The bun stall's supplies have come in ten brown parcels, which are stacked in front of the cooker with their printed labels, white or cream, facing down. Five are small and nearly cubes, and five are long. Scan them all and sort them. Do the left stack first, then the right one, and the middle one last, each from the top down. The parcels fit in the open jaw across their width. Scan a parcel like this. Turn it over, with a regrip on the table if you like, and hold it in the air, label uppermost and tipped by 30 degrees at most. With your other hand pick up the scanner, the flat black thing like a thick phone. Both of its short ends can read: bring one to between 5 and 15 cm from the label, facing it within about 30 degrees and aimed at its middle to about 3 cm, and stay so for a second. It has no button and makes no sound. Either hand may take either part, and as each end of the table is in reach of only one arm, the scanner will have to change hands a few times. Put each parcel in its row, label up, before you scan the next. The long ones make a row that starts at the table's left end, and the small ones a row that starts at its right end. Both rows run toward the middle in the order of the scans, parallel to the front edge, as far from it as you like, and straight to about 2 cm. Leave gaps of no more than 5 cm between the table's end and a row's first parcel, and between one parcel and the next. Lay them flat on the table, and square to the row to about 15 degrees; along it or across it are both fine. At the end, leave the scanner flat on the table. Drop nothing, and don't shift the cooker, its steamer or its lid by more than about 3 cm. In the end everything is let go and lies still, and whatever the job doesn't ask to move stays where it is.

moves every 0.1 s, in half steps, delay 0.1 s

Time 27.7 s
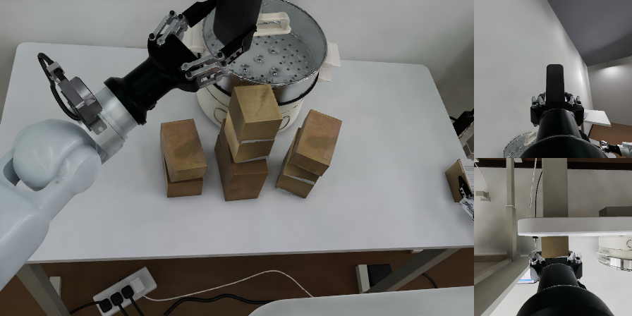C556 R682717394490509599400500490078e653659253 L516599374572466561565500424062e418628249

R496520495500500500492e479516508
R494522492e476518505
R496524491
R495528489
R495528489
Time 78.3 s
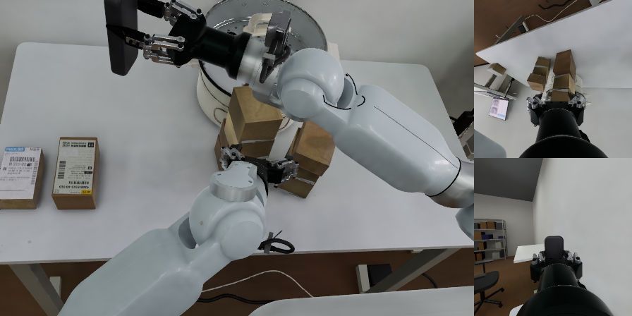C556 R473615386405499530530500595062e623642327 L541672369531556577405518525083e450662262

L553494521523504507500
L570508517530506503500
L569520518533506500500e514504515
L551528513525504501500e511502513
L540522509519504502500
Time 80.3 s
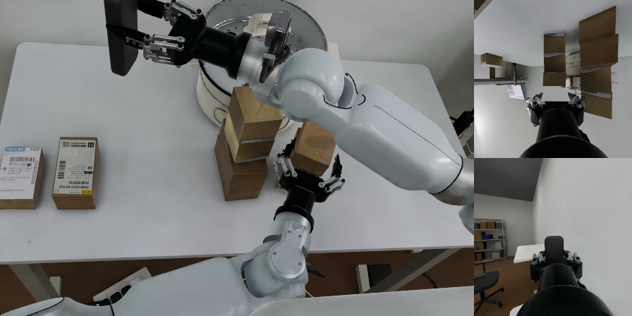C556 R473615386405499530530500595062e624640327 L568677378535511593406500535083e458663275

hold
hold
L502504504
L504510505
L506514504
L506512504
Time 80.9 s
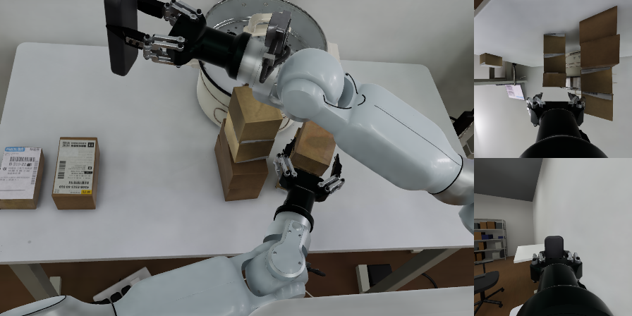C556 R473615386405499530530500595062e624640327 L568678379534510593406500535083e458663276

L504512505e503494521
L505514506e502492523
L503512510
L502514508
L503512507
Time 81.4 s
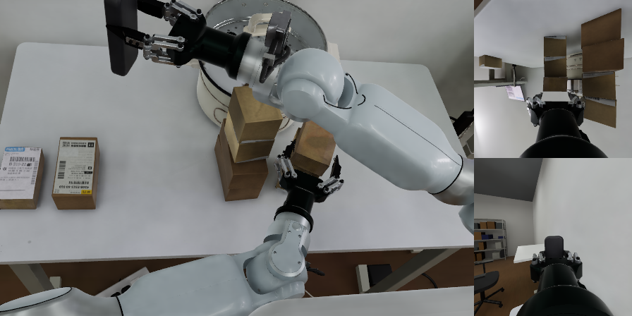C556 R473615386405499530530500595062e624640327 L569681380535510593406500535083e459663278

L505512506
L503512507e504496518
L503512507e503494521
L501506506
L503508505
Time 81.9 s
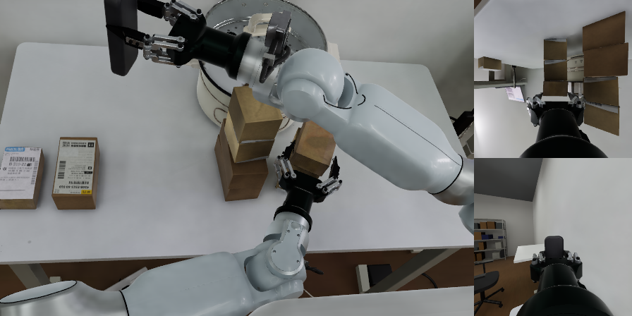C556 R473615386405499530530500595062e624640327 L570684382535510593406500535083e460662281

L503510507
L504512509
L504512509
L503512507
L503514507e505496515
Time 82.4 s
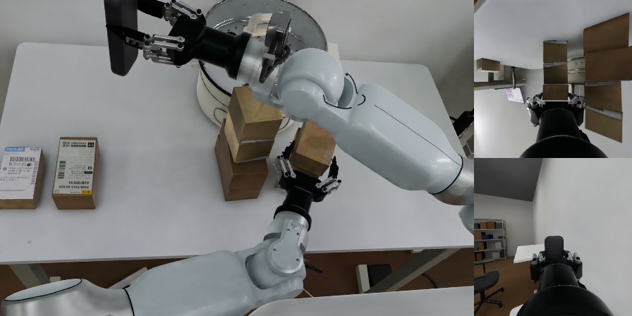C556 R473615386405499530530500595062e624640327 L570687384535510593406500535083e461662282

L503514507e506494517
L503512510
L501506506
hold
hold
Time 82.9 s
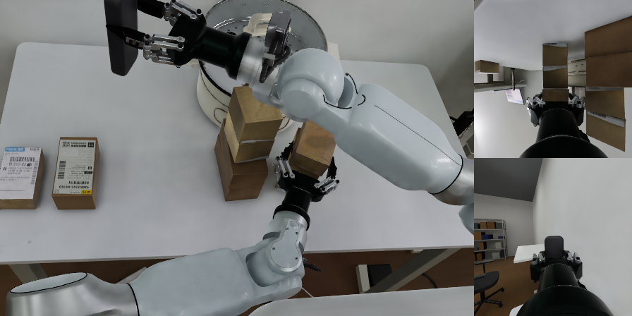C556 R473615386405499530530500595062e625640327 L571690385534510593406500535083e462662283

hold
R519500489 L502500499500500500460
R539502479 L502500499500498500460
R550506474 L498476496499500498460
R551508477 L497454493498502496460
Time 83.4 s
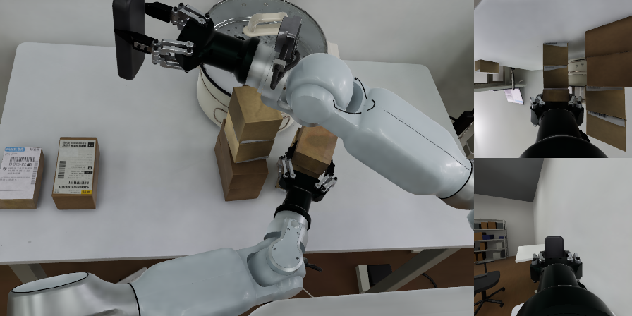C556 R477615383405498530530500595062e629641325 L571689385534511593406500535070e461661283

R550508476499498498490 L488450479495510485460
R550508476 L483460464490518474460
R550508476e542512464 L470476457487518473490
R550508474e541512460 L471476454487518473490
R550508474 L469486450487516473490
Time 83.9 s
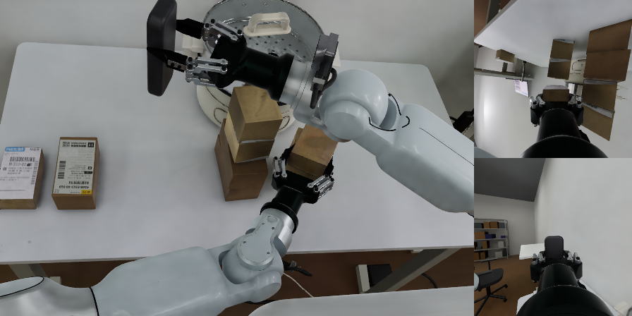C556 R489616377404499529529500596062e640641319 L567681377548511587413520545070e449656278

R550508474 L463492451486512471490
R550506474500498500490 L460506446483510470490
R549506472 L455510444483508470490
R550508476 L453514445483506470490
R551508473 L454512447483504470490
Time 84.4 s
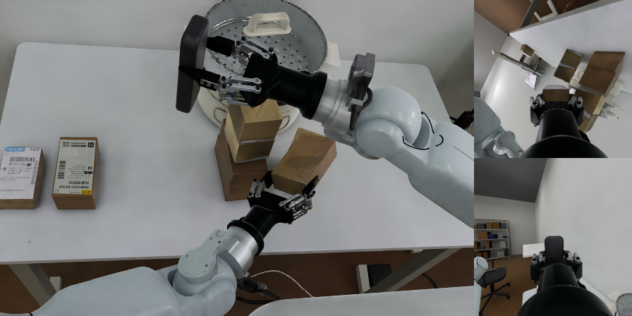C556 R499617371404499528528500596062e650641311 L559681365559509580426546550070e436649268

R551508473e543496455 L455504453483500470490e474484433
R550510474499498498490e542494453 L456498455483498470490e479488428
R549510472 L457488461483494470490
R550510474 L457484465482492473490
R549508472 L462474467482492471490
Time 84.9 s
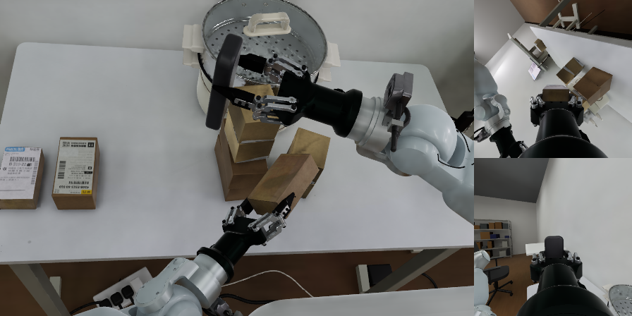C556 R511617364404499527527500596062e661638301 L548682353561504579443571541070e428644254

R550510474 L463470469482490471490e490486434
R550510474499498498490 L463468469483490470490e496488427
R550512474 L460470468481488469490
R550510476 L475484481465492446490
R549510472 L496490491449496418490
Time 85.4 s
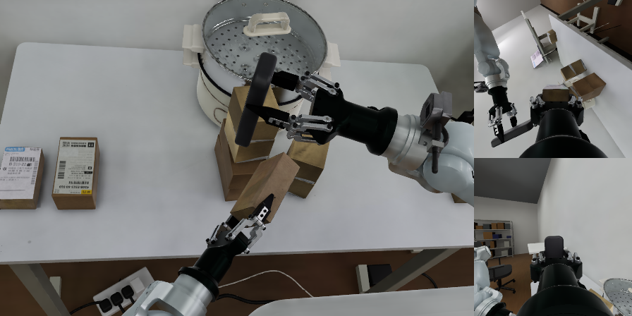C556 R524618357404498526526500596062e672630290 L538675345554502584468593518070e425639240

R532510482e522482467 L500496500469498450490e516512468
R521512488e513490476 L500498500469498450490e516512468
R520508486500498500490 L498500501449498422490
R523506482 L498498501443498410490
R524506486 L498496501446498411490
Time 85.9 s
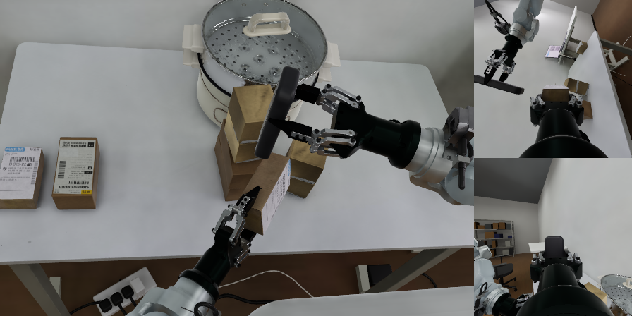C556 R530619353403498526526500597062e678624283 L538675344554502584524595482070e427641233

R523506487 L498496501450496420490
R519506489 L498498501457498434490
R517506489 L502496499466500443490
R509504491 L502496499483500470490
R507504492 L502500499482500471490
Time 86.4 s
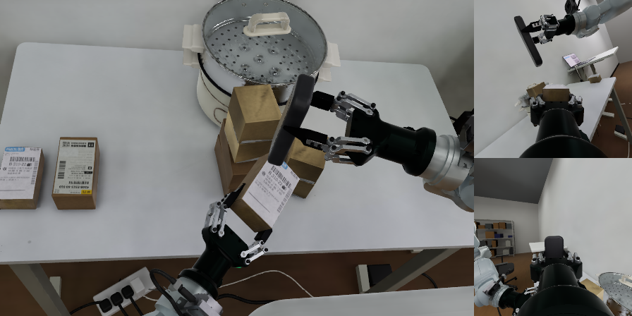C556 R535619351403498526526500597062e681618279 L537674345554502584576542451070e430642229

R509502491 L502500499472500456490
R513502489 L502496499469498450490
R511504490 L502496499474500459490
R505504493 L504494498489500481490
R502502495 L502494499
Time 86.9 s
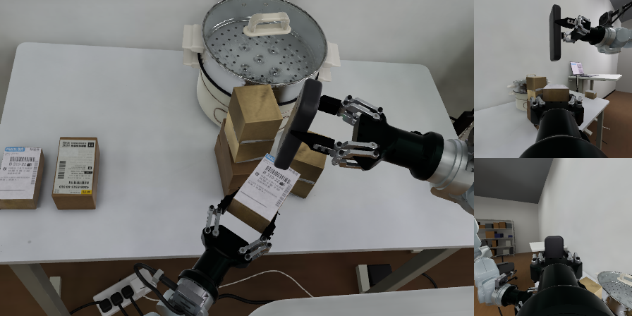C556 R538620350403499526526500597062e683614277 L537675345554502584584501446070e431643228

R500500496
L502496499
L502496499
hold
hold
hold
